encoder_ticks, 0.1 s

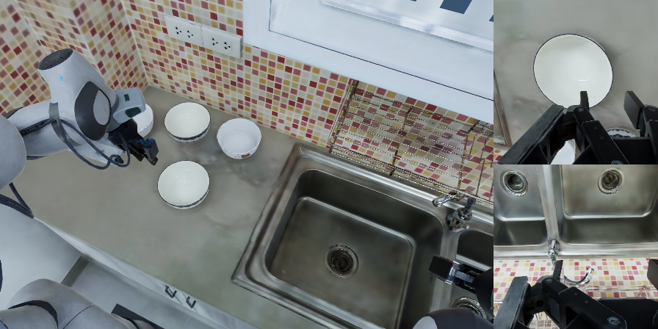R joints -3 -62 -7 -160 -4 125 -6, 347 -303 379, 44 0 -90, 0 100 0, 88. L joints -5 -16 33 -145 -8 131 32, 402 413 203, 10 -22 -97, 0 97 -22, 43. Camera 65 -30 962, 48 22 -85, 42 -91 0
2019,1347,1963,229,2003,3473,1984,88,1996,1864,2421,398,1960,3538,2408,43

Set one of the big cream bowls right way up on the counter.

2019,1347,1963,229,2003,3473,1984,88,1967,2072,2449,496,1836,3535,2515,42
